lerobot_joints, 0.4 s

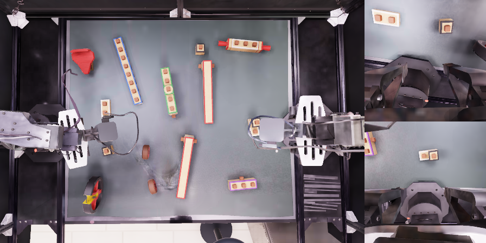R joints 3 -30 23 -2 99 3, 1 -286 259, 0 -2 -100, 100 0 0, 54. L joints -5 -25 40 -2 85 -18, -20 297 157, -4 20 -98, -98 -19 0, 54. Camera 0 -1 846, 4 -1 -100, -1 -100 1
{"right_j1.pos": 3.0, "right_j2.pos": -30.3, "right_j3.pos": 23.1, "right_j4.pos": -1.7, "right_j5.pos": 98.9, "right_j6.pos": 3.0, "right_grip.pos": 100, "left_j1.pos": -4.8, "left_j2.pos": -25.1, "left_j3.pos": 39.8, "left_j4.pos": -2.1, "left_j5.pos": 85.5, "left_j6.pos": -18.3, "left_grip.pos": 100}

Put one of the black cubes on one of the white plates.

{"right_j1.pos": 2.7, "right_j2.pos": -30.3, "right_j3.pos": 22.6, "right_j4.pos": -1.5, "right_j5.pos": 98.7, "right_j6.pos": 2.8, "right_grip.pos": 100, "left_j1.pos": -6.0, "left_j2.pos": -23.8, "left_j3.pos": 42.6, "left_j4.pos": -2.8, "left_j5.pos": 83.3, "left_j6.pos": -20.3, "left_grip.pos": 100}
